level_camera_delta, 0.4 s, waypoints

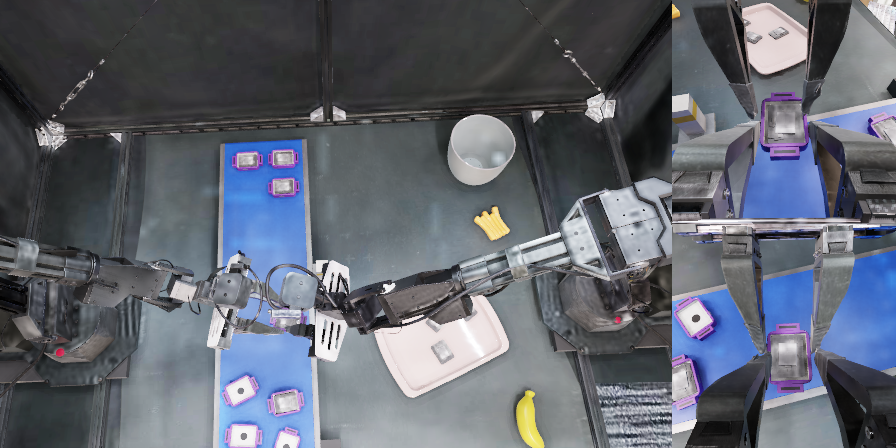R -73 904 212, -71 70 9, 15 3 99, 33. L -95 913 211, 84 52 -15, -18 0 -98, 37. Camera 1019, 0 92 39, 100 0 0

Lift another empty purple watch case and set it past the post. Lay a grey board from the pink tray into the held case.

R497495497500500502501 L500500500500500500489
